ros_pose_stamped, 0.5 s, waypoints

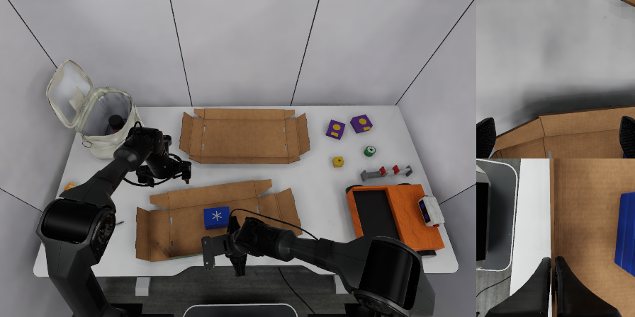R 175 38 50, 9 23 -97, 98 14 12, 3. L 369 216 76, -2 -5 -100, 8 -100 5, 98. Camera 10 19 856, 49 -1 -87, -1 -100 0
right_pose: {position: {x: 0.1753, y: 0.0382, z: 0.0504}, orientation: {x: -0.646, y: -0.753, z: -0.117, w: 0.042}}
right_gripper: {position: 0.0025}
left_pose: {position: {x: 0.3691, y: 0.2160, z: 0.0760}, orientation: {x: 0.999, y: 0.037, z: -0.012, w: 0.025}}
left_gripper: {position: 0.0979}

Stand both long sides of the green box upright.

right_pose: {position: {x: 0.1591, y: 0.0247, z: 0.0293}, orientation: {x: -0.647, y: -0.758, z: -0.077, w: 0.041}}
right_gripper: {position: 0.0000}
left_pose: {position: {x: 0.3822, y: 0.1998, z: 0.0222}, orientation: {x: 0.998, y: 0.018, z: -0.061, w: -0.011}}
left_gripper: {position: 0.0988}
